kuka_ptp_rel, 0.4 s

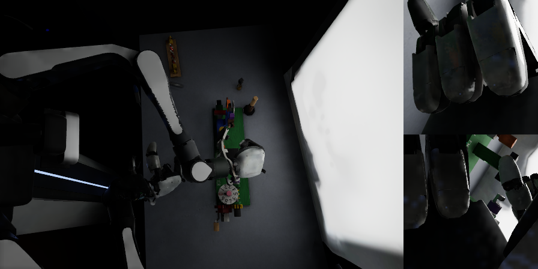R joints -40 -88 31 101 76 -53, 252 55 77, 35 93 -13, -58 33 74, 90, tips 27 132 70, 31 13 79, 22 72 5, 35 72 -11, 50 70 -24. L joints 18 -110 86 80 70 3, 503 25 87, -1 1 -100, 99 -10 -1, 81, tips 30 -126 76, 35 -19 79, 19 -71 12, 34 -70 -2, 41 -78 -26. Camera 358 -130 866, 3 29 -96, 99 -11 0

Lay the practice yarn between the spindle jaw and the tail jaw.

R: GRIP(94.3)
L: PTP_REL {A1 -7.36, A2 8.60, A3 -12.92, A4 -5.51, A5 5.53, A6 5.25}
L: GRIP(42.7)
L: SET_thumb({thumb_x 3.9, thumb_y 13.9, thumb_z -0.7})
L: SET_index({index_x 1.7, index_y -11.5, index_z -1.8})
